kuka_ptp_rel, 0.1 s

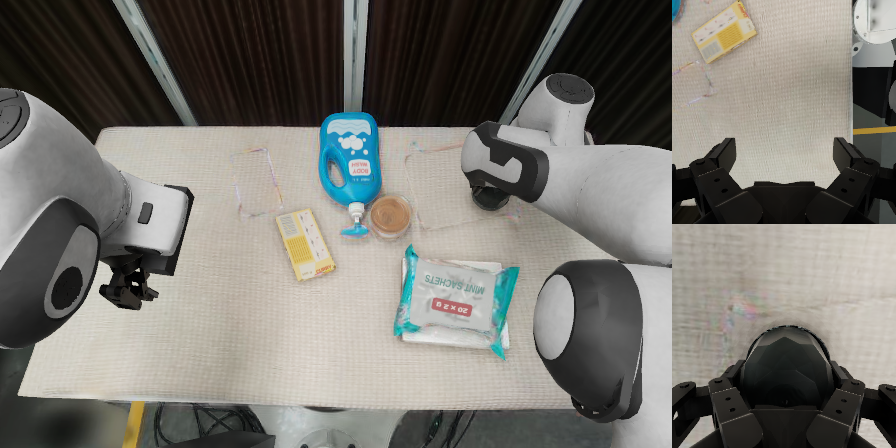R joints -5 40 1 -102 -1 141 120, 655 -291 39, 0 1 -100, -19 98 1, 68. L joints -1 -42 0 -153 0 113 45, 334 250 326, 3 1 -100, -100 1 -3, 85. Camera 184 -12 897, 37 5 -93, 13 -99 0

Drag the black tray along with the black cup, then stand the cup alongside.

R: PTP_REL {A1 -0.06, A2 0.01, A3 0.00, A4 0.05, A5 0.00, A6 -0.04, A7 -0.06}
R: GRIP(27.4)
